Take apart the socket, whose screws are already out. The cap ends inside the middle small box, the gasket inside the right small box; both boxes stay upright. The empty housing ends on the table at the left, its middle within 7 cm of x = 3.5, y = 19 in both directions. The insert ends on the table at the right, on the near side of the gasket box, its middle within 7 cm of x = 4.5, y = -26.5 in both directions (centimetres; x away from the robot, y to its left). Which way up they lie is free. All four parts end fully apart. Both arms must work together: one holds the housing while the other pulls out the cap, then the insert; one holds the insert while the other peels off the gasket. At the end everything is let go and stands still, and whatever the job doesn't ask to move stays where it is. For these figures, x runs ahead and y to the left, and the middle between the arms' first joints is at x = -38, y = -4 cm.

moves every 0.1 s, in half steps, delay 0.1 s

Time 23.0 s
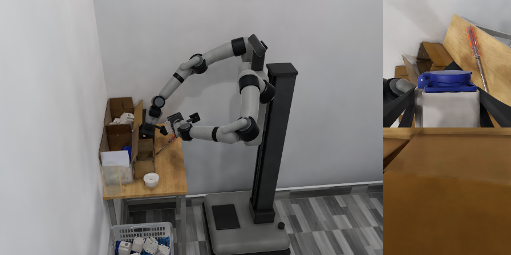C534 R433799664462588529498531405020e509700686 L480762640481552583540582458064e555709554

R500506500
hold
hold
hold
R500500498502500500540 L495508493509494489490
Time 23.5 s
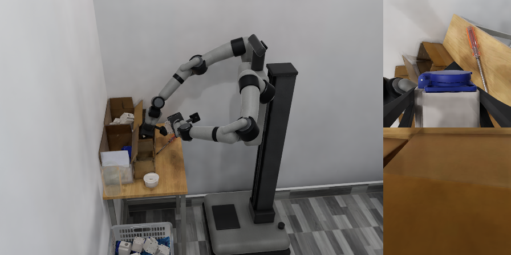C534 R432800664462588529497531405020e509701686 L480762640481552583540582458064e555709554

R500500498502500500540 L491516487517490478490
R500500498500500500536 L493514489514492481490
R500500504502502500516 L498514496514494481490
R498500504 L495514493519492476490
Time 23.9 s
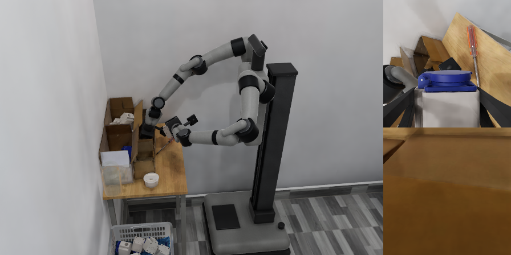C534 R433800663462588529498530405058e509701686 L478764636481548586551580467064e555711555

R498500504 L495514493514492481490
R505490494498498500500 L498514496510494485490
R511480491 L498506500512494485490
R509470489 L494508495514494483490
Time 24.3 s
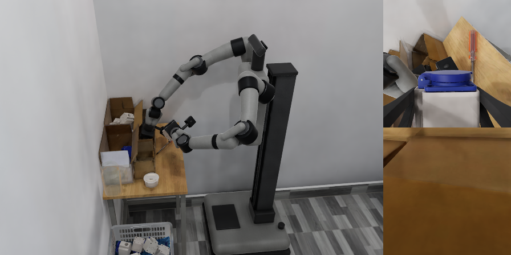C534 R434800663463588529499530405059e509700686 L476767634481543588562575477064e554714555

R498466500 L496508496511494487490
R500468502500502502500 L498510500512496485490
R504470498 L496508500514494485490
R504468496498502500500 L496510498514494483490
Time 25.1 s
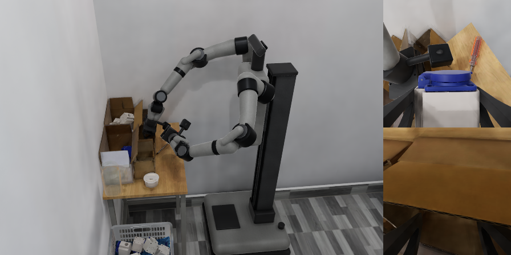C534 R438791659464590526500528404059e510692689 L474770631479533592577563495064e553718556

R504468498498502502500 L498508502512494485490
R504468496498500500500 L496510504512494485490
R506468497498500498500 L498508504512494485490
R508468499 L496508504510496485490
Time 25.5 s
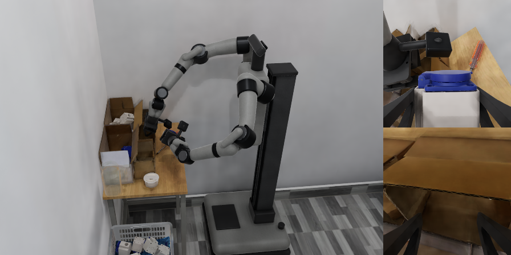C534 R439785657465590525501527404059e511687690 L473772631478528594583556503064e553721557

R508466497498502496500 L496508504509496487490
R509470495 L496508504509494489490
R506470497498502496500 L495506506509494489490
R510472497496500496500 L496508504509496487490
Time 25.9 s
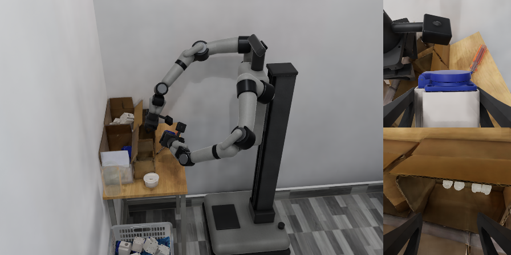C534 R441780656467591524502526404059e512683691 L471773630476524594587549510064e553723558

R511468495497500494500 L495506506509496487490
R510466497497500494500 L495508506509494487490
R511466495496500496500 L495506506509494487490
R506476499 L499506506507498491490
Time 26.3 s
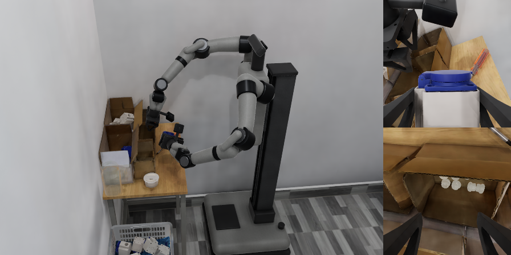C534 R444775655471593522504524403059e513680692 L470774630474520594590541516064e553724558

R513484493491496491500 L497508506509496487490
R521486488482492484500 L491508507514492481490
R519486490477492485500 L493510509514492479490
R517496494475492485500 L493512509517490476490
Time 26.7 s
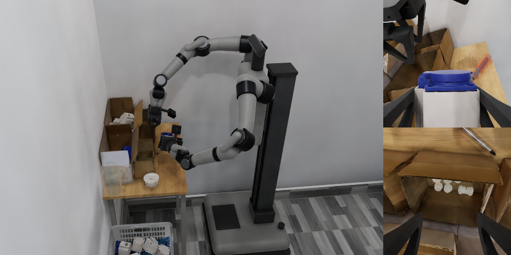C534 R448773653477596514510516402059e513679694 L469775631472516594593531523064e553726559

R519504488470488483500 L489512509521488472490
R522508484468486480500 L489512511521488472490
R521514492472488481500 L491514513521490472490
R512510497481494488500 L495508511514494481490
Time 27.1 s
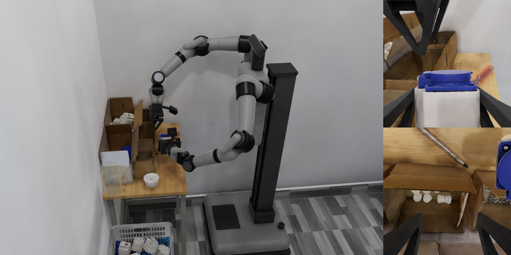C534 R452773649489599492520494402059e513680698 L466777631466510593594510534064e553729560

R515506492483494490500 L499502508507498493490
R520502486479492490500 L499500506
R522502484479492488500 L500498504
R513504495487496491500 L499498506
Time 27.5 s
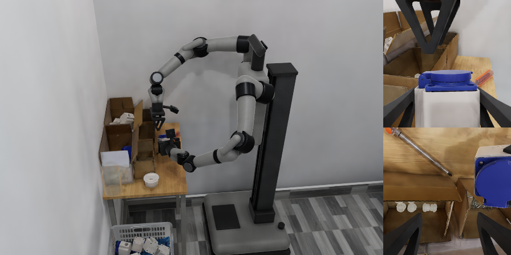C534 R456773647497598478525480405059e512683700 L465778632464508593593504536064e553730560

R513504491489496493500 L500498504
R511500489489496495500
R513498487489496493500
R513500489489496493500
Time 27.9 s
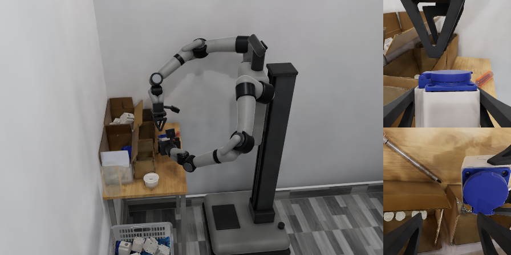C534 R458774644503596471527471408059e511685702 L465778632464507593593503536064e553730560

R513500489489496493500
R513502491490496495500
R506500497494498495500
R504500496494498497500
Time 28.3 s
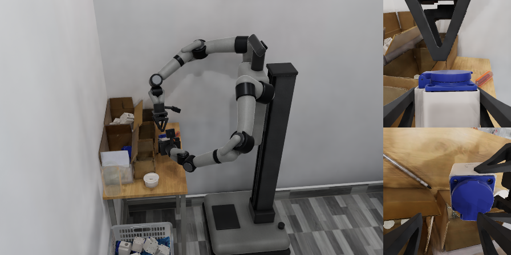C534 R461774642508593465528464411059e511686702 L465778632464507593593503535064e553730560

R509500493492498497500
R507500493492498497500
R507500493494498495500
R507498493494498495500
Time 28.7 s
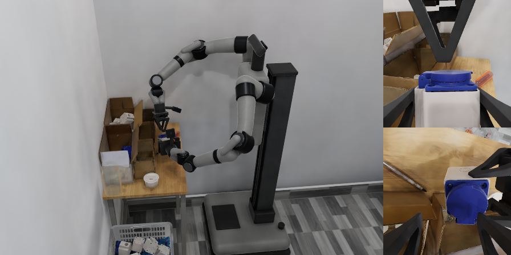C534 R462774641511592461529460413059e510687703 L465778632464507593593503535064e553730560

R507500495494498495500
R507500493494498497500
R507500493494498497500
R507498493494498497500
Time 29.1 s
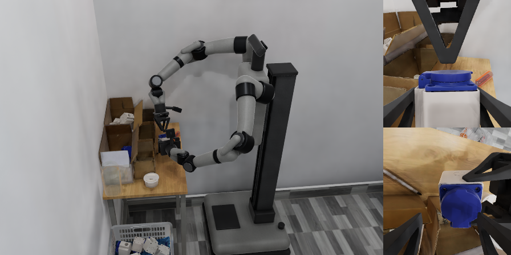C534 R464773640513590458530456415059e510689703 L465778632464507593593503535064e553730560

R507498491492498495500
R509500491492498495500
R509502493494498495500
R506500497
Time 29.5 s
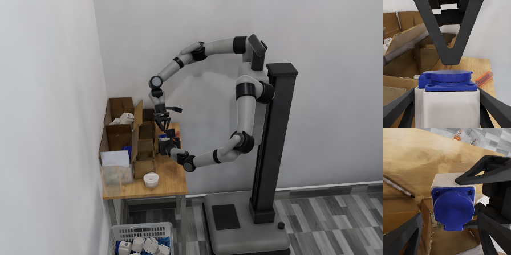C534 R465773638516588455530452417059e510689703 L465778632464507593593503535064e553730560

hold
hold
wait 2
R501506492498500502500
R502512486
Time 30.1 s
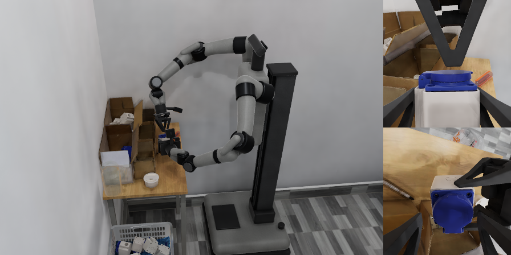C534 R466773638517588455530452418059e510690703 L465778632464507593593503535064e553730560

R502516486498498504500
R501516488
R502514486
R502514484
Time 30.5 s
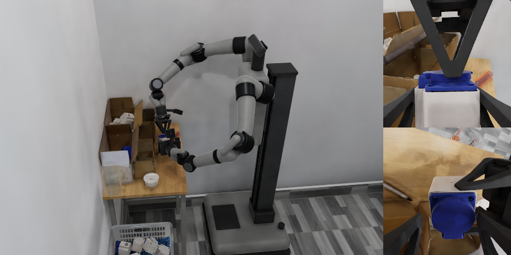C534 R466776637516587454531451418059e509691703 L465778632464507593593503535064e553730560

R500514484498500504500
R497510490
R498506498
hold
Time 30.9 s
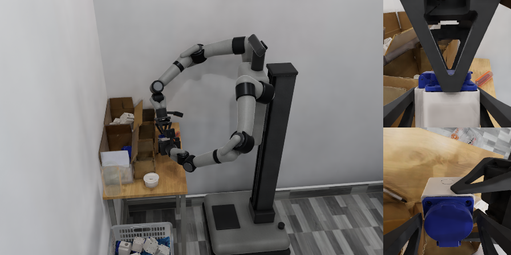C534 R466777634515587453532451419059e509692702 L465778632464507593593503535064e553730560

hold
hold
hold
hold
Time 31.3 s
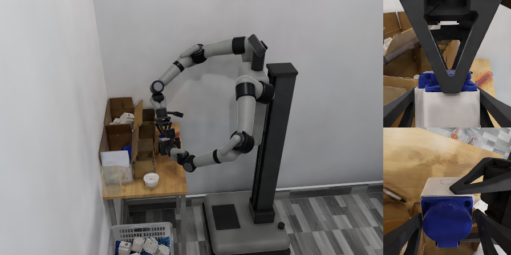C534 R466777634515587453532451419059e509692702 L465778632464507593593503535064e553730560

hold
hold
R500500500500500500460
R500500500500500500460
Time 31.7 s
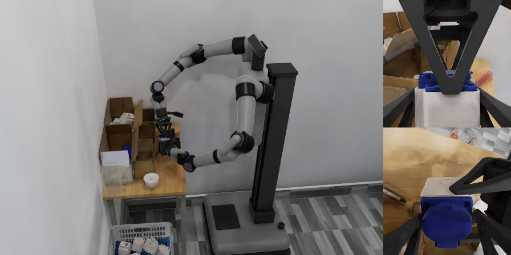C534 R466778634515587453532451419054e509693702 L465778632464507593593503535064e553730560

R500498498500500500460
R500500498500500500460
R500498498500500500460
hold
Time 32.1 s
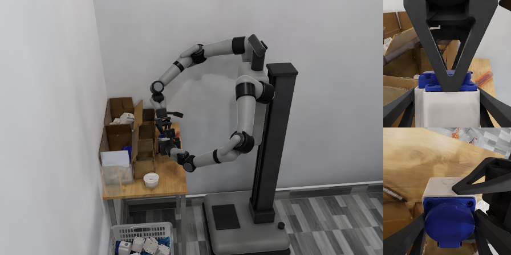C534 R466778634515587453532451419049e509692702 L465778632464507593593503535064e553730561

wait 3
R499490506
R497478512
R497478510
R495472511
R494468513 L500504496
R495468511 L500504496
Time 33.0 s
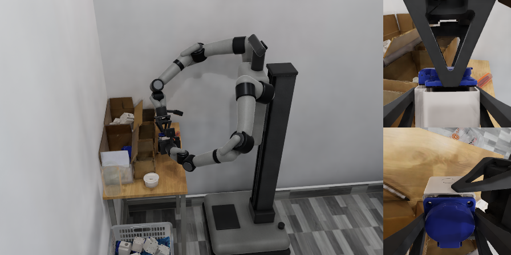C534 R466775636515587453532451419049e509691703 L465778633465506593594503535064e553730561

R494474515 L500502496
R496474516500500498490 L500502496
R496472516500502496490
R496478516501508492490 L503506488490500495490
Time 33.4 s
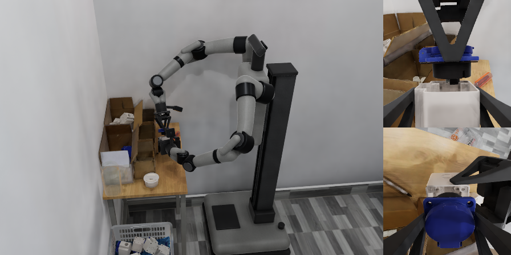C534 R466771638516587453531450419049e510688705 L466778633465507593594503535064e553730560

R496486520503514488490 L506512479481500492490
R495492526505516489490 L509512473477500493490
R498496522505512492490 L500492484484502500490
R498496520503512490490 L500494484484502498490
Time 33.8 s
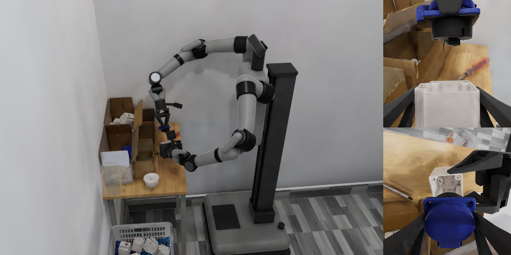C534 R466768639519585451521448417049e511687705 L467783629465520592594501535064e554726558

R498496520503514488490 L506504483481502494490
R500498522506514487490 L507504477479502494490
R500498518505510490490 L502496482484502498490
R498496516505512490490 L502496484484502498490
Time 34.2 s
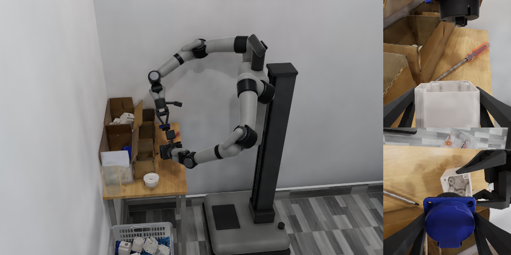C534 R467767642522584451508448415049e511687706 L469784624467533589594501534064e554720557

R500496516503514488490 L506504483480502496490
R500496522506514487490 L507506477478502496490
R498496520503510490490 L500498482484502498490
R498496518503512490490 L502498484484502496490
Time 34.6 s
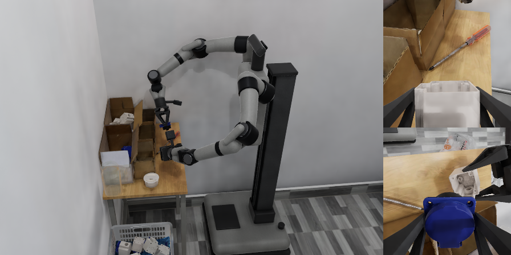C534 R467767644524583450496449414049e511686706 L470787619470545584594501533064e555715556

R500496518503514488490 L506502485480504496490
R500498522506516487490 L508504479476504495490
R496496520505512492490 L504498484484502496490
R494496513504504498490 L504498486484502496490
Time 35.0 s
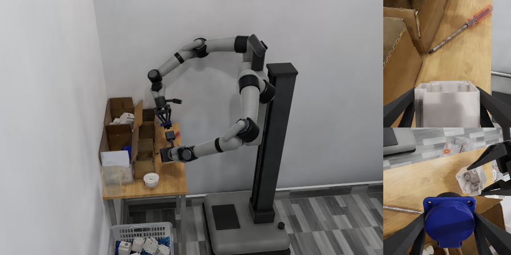C534 R468766646528581449484451414049e512686707 L471789615473558577595501532064e555711555

R493498507 L506504483480504496490
R496498504 L506504479478504496490
R495500506 L502498484484502496490
R497500506 L504500486484504496490
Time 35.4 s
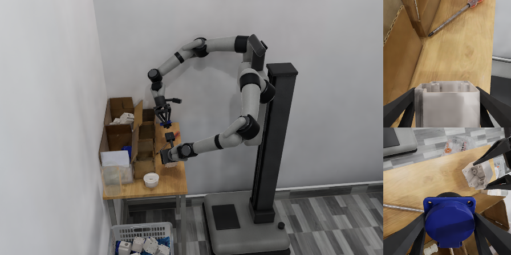C534 R468766647527582449482452414049e512686707 L472791610476568569595502532064e555707555

R498498504 L508504487483504494490
L510506483479504494490
L507502491484506496490
L505504494486506496490
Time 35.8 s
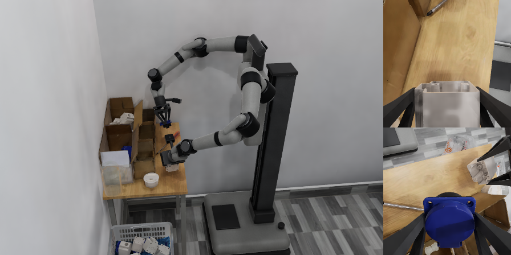C534 R467766647527582450482453414049e512686707 L474793605480579558595502531064e555704555

L505510492487504494490
L505512492487504494490
L502508498490504497490
L500508496490504497490
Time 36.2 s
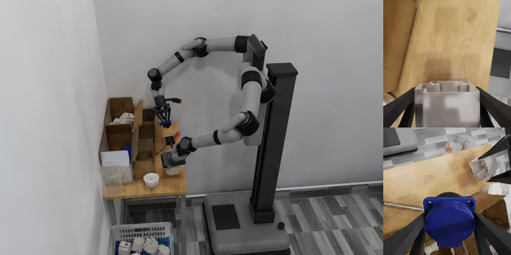C534 R467766647527582450482453414049e512686707 L475796602483584552595501530064e554703556

L502508496490504497490
L500508500492502497490
L500508504
L498508504496502500490
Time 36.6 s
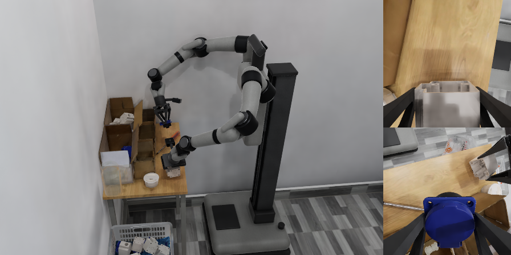C534 R467766647527582450482453414049e512686707 L475798600485587547596501529064e553703556

L498510502
L500510504498502498490
L500508504498502498490
L500508502
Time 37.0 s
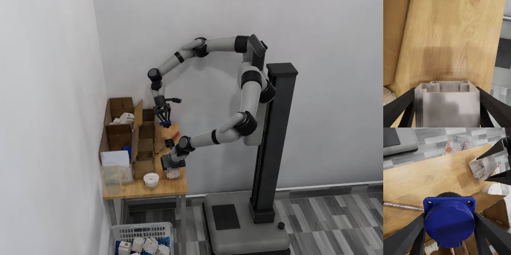C534 R467766647527582450482453414049e512686707 L475800599485588545596501529064e552704557

L500508504498504500490
L500510504496504500490
L501510506
L501510506498502498490
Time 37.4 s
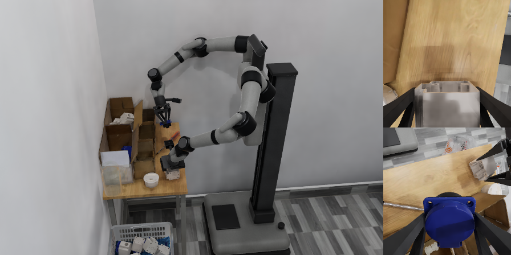C534 R467766647527582450482453414049e512686707 L475801599486589543596502528064e552705557

L500510502
L502510504496502498490
L503510506
L501506508
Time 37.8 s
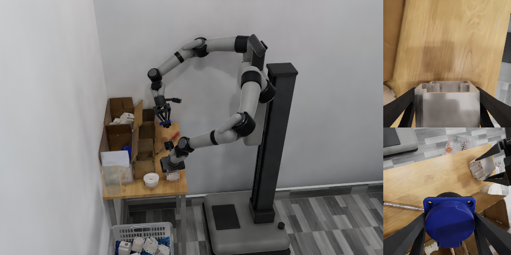C534 R467766647527582450482453414049e512686707 L475803598486590541596502528064e551705557

L499502506
L499502506
L501500506
L501500506
L501500506
L501500506
L500500504
L500500504
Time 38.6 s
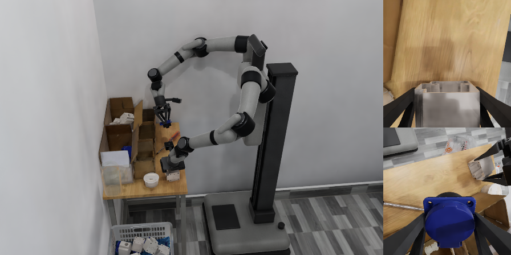C534 R467766647527582450482453414049e512686707 L475803598487590541596502528064e551706558

hold
hold
hold
L500502498500500500518
L500500498500500500518
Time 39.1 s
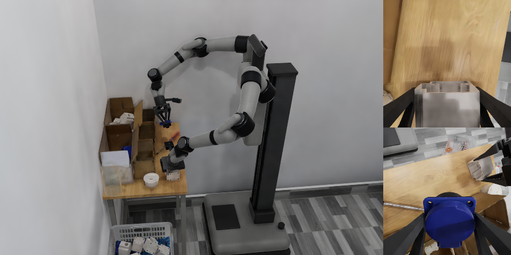C534 R467766647527582450482453414049e512686707 L475803599487590541596501527064e550706558

L500500498500500500517
hold
hold
hold
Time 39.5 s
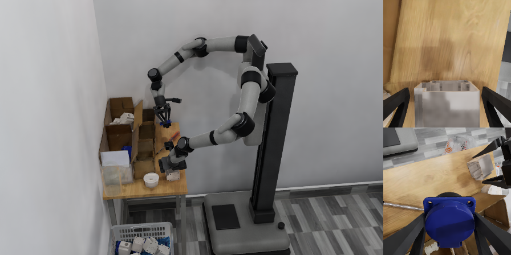C534 R467766647527582450482453414049e512686707 L475803599487590541596501527081e551706558

hold
L500488500
L500476500
L500468502
L498462500
L498464498
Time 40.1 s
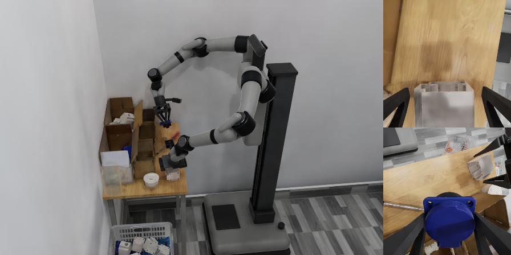C534 R467766647527582450482453414049e512686707 L475800599488590542596501527081e551704557

L500466498
L502478500
L502490498
L504498498
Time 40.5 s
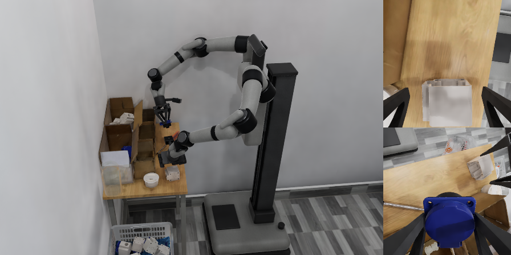C534 R467766647527582450482453414049e512686707 L475795599487590541596501527081e552701557

L504498500
L504498500
L504498500
hold
hold
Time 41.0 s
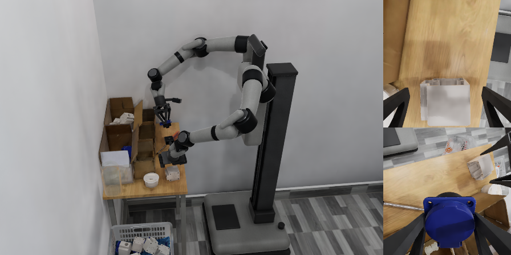C534 R467766647527582450482453414049e512686707 L475795599488590541596501527081e552701557

hold
L500502518508500497500e496508502
L503504567529502489500e485532504
L504498629561504481500e475564509
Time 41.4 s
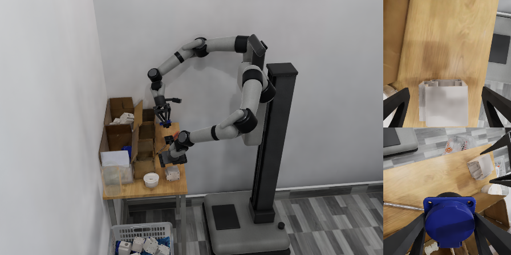C534 R467766647527582450482453414049e512686707 L475795601489589545596498527081e552703557

L500482679587508477500e468596519
L497456687605508477500e471618527
L484428659612504484500e480628534
L474414612610498492500e492626539
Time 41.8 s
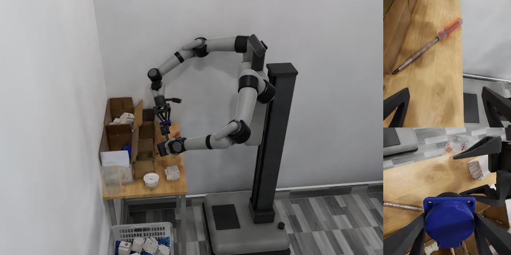C534 R467766647527582450482453414049e512686707 L474785633502547588595472513081e548718560

L471420561597492499500e504612541
L474440521576488502500e508588537
L482468502546490501500e507556525
L492492499518496500500e505526513
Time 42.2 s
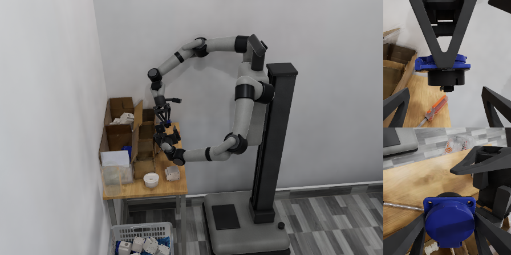C534 R467766647527582450482453414049e512686707 L468770644498488599595468498081e547737566

L496500500
L496502500
L496502500
L496502500
